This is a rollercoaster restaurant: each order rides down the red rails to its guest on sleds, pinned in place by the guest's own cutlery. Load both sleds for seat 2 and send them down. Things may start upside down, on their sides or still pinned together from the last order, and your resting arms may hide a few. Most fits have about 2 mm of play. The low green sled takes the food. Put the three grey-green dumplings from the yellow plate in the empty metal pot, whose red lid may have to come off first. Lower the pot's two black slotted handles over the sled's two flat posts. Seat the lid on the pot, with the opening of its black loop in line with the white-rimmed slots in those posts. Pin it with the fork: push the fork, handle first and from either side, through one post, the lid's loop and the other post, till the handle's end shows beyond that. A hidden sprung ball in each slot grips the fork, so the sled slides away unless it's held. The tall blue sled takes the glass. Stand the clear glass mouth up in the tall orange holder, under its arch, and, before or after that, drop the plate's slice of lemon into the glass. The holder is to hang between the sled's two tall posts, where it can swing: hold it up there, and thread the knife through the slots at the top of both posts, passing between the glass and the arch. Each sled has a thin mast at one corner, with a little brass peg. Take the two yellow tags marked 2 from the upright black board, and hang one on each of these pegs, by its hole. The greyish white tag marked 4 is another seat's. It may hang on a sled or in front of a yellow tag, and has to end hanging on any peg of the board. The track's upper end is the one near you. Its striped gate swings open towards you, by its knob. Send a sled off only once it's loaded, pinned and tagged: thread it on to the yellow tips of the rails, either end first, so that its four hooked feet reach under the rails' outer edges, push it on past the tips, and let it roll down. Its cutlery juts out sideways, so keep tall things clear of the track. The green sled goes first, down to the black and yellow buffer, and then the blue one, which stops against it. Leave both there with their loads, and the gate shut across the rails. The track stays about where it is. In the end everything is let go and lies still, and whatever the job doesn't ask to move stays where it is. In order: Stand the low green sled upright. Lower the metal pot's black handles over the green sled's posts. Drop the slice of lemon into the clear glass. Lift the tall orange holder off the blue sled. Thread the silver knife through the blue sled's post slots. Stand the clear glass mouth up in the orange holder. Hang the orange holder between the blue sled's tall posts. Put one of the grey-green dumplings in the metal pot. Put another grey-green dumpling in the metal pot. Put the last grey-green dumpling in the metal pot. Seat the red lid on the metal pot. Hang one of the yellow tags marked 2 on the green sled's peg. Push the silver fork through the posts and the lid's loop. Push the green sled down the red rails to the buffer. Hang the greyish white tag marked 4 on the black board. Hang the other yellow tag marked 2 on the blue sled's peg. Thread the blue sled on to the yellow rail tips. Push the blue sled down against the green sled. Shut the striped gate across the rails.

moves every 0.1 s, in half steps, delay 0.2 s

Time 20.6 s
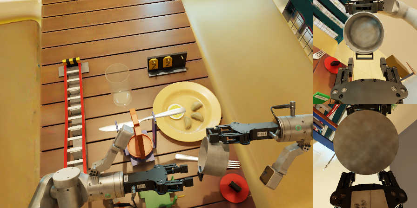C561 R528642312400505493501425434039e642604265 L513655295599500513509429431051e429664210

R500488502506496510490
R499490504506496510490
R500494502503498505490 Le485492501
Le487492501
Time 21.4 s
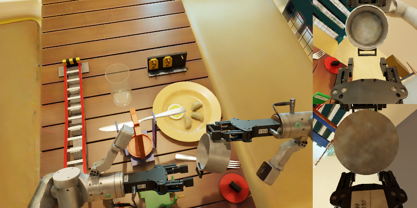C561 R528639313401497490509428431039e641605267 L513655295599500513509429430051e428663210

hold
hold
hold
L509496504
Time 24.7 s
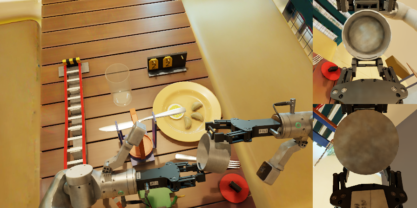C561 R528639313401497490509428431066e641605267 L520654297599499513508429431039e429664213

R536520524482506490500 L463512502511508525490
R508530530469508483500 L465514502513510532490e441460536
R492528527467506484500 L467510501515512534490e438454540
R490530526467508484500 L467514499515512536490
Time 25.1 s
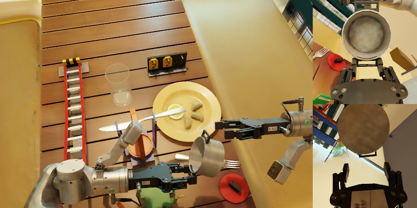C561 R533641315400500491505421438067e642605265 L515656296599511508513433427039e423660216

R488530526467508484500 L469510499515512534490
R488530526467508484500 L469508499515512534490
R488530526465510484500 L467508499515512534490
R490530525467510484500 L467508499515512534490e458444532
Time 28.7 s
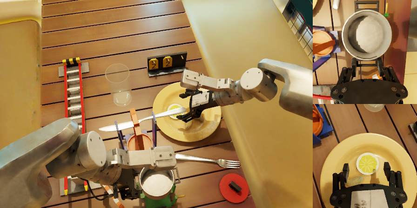C561 R516688356432571518516491598067e616613297 L485670293532594506517500401039e398610245

R494510509492510498500
R494512509490512498500
R494508507492508498500
R497504503
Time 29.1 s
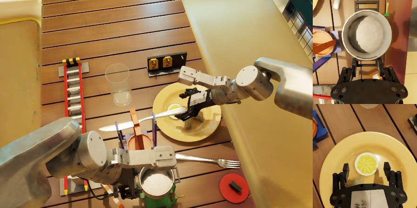C561 R515690358435574518524497597067e614614298 L485670294532595506517501401039e398608245

Le498486500
Le498486500
hold
hold
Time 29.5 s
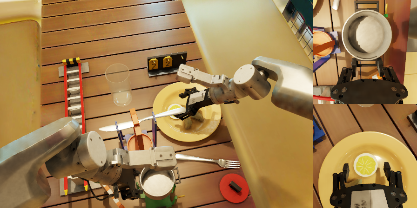C561 R515691359436574518526499597067e613614299 L485670293532595506517500401039e398607245

hold
hold
hold
hold
hold
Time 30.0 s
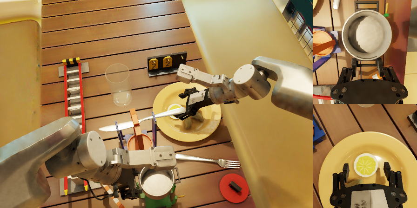C561 R515691359436574518526499597067e613614299 L485670294532595506517500401039e398606245

hold
R493516503 L498508500
R487532503 L496518499498500502490
R487538501 L497528497
R494536501 L501530496
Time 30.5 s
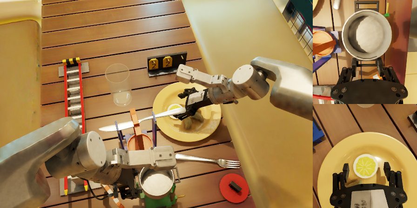C561 R514692359435574518526499597067e612615299 L484671294532595506517501402039e398606245

R498522502 L501520496
R500518500 L503518497
R502518502 L502520498e501494504
R502520500 L503522497e501492504
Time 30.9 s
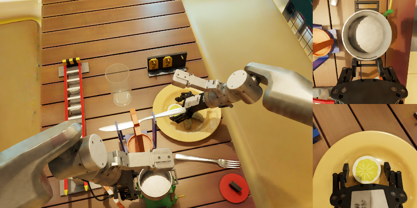C561 R512698359435574518526499597067e609618300 L484675294531595506518500402039e398608245

R502512498 L500512498
R500504498 L500508498
L502510498
L502514498
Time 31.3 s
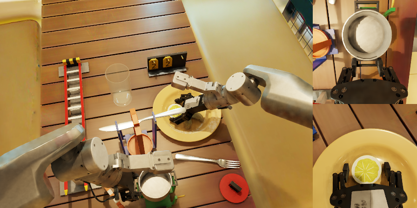C561 R512700359435574518526499597067e608619300 L484678294531595505518500402039e398607246

L503516497
L503514497e501492504
L501508496e501490504
hold
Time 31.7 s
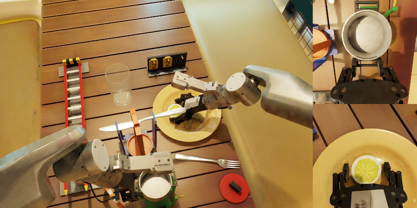C561 R512700359435574518526499597067e608619300 L484680294532595505518500402039e398608246

hold
hold
hold
R502500500500500500480 L502502498
R502500500500500500480 L502506498
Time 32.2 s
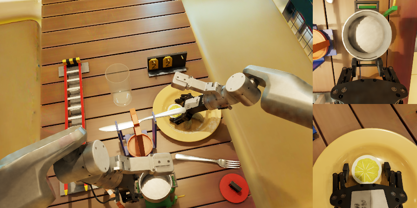C561 R512700359436574518526499597067e608619300 L484681294531595505517500402039e398606246

R500500500500500500487 L502510498
R500500500500500500491 L501512496
R500500500500500500491 L500516498
R500500500500500500491 L500522498
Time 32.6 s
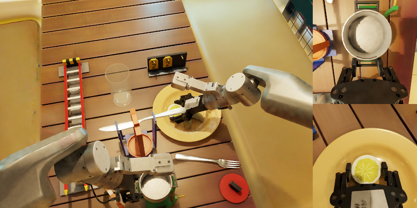C561 R512700359436574518526499597057e608619300 L484682294531595505517500401039e398607246

L500524498e503496507
L500520498e503492507
L498514500
L500512500
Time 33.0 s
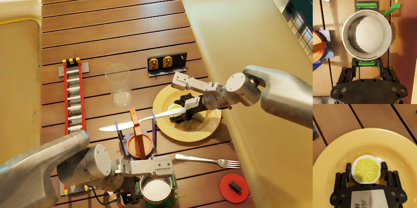C561 R512700359436574518526499597058e608619300 L484686293532595505517500402039e398607247

L500514500
L500516498
L500514498
L500508498
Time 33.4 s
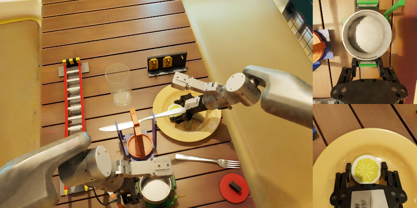C561 R512700359436574518526499597058e608619300 L484688294531595505517500402039e399607247

L500504498
hold
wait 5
R500490500 L500500500500500500514
R500480500 L500500500500500500508
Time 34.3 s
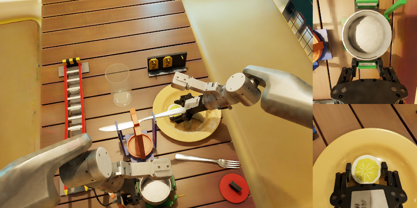C561 R512700359436574518526499597058e608619300 L484689293531595505517500402039e399608247

R490452506 L494482499500500500505
R481430510502502502490 L488464497
R462416516503504505490 L488438508504498493500
R451416520501504504490 L492420517505496485500
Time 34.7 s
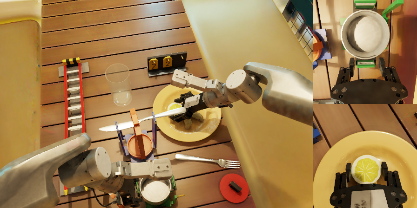C561 R511695359436575518526500597058e608617301 L483688293532595504517499401047e398607246

R436414521503504505490 L497408532510494474500
R431414526503506503490e463496518 L501404541512492464500
R430416528502506502490e454498521 L495406550512490454500
R426416529501506506490 L489408559514490448500
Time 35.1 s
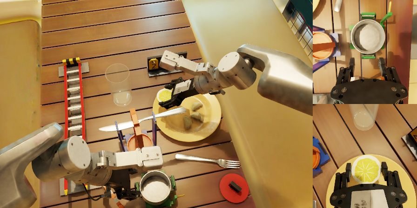C561 R502679363436574521530499595057e605612303 L483672296546589508518499402047e395603238

R424426528502508502490 L481420567514488446500
R420432527502510500490 L478430573514490446500
R409450523500510500490 L478448583512492447500
R405464524500510498490 L482462592512494447500
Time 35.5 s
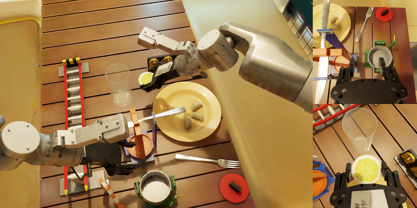C561 R488665368436573525536499593057e594611307 L483653308575563519523501403047e393603228

R416488518500508498490 L492482582507498459500
R427502517498506498490e416510502 L495498571505498468500e515542554
R457516511 L500502539501498484500e510530529
R473522500 L500504510
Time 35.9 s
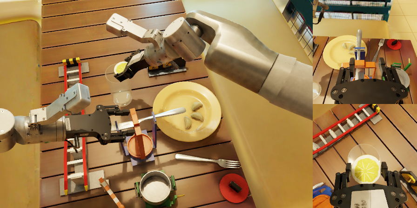C561 R471660373439574529542498591057e577609310 L480645325591533525526500404047e394607233

R493516503
R498508500
hold
hold
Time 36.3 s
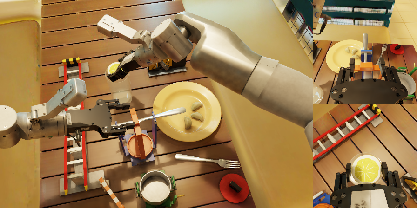C561 R466663374440574529543499590057e570611310 L480646328592528526527499404047e395610236

R498502500500500500514 L504508501500500500495
R498502500500500500512 L510516502500500500495
R500502500500500500509 L510514502
L508514502
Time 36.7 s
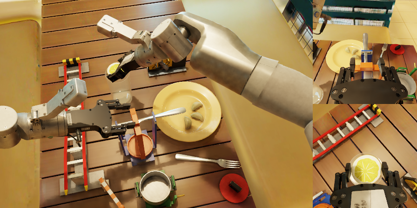C561 R466663374440574529543499591063e570611310 L480646328592528526527499404044e395611237

L507516504
L508516502
L504510499
L504510501
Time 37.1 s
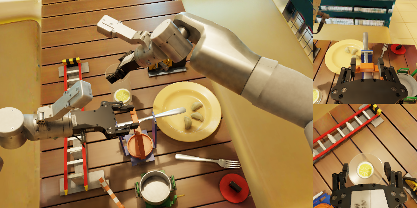C561 R466663374440574529542499591068e570612310 L482649328592528526527499404042e396612238

L506512501
L508514502
L506514501
L504510501
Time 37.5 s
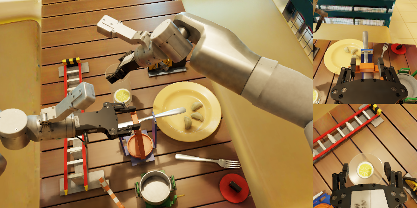C561 R466663374440574529542499591068e570612310 L483650328592528526527499404042e396612239

L502506500
hold
hold
hold
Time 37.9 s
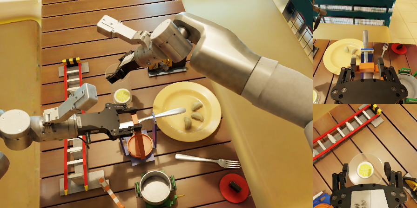C561 R466663374440574529542499591068e571612310 L484652329592528526527499404042e396613239

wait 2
R508488492501498504460 L500500500500502500460
R518478483501494506460 L500500500500502500460
R533468472500490510467 L500498500500500500470
R543460462501486513486 L500498500500500500473
R554460450503482515500 L500498498500500500473
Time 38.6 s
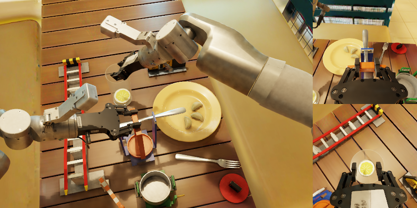C561 R469661371437573527540500592033e576612310 L484652329593528525526499404028e397613240

R560464444503478515500 L498500498500500500473
R560470440503474515500
R560472440503472515500
R559478437501470513500e574506469
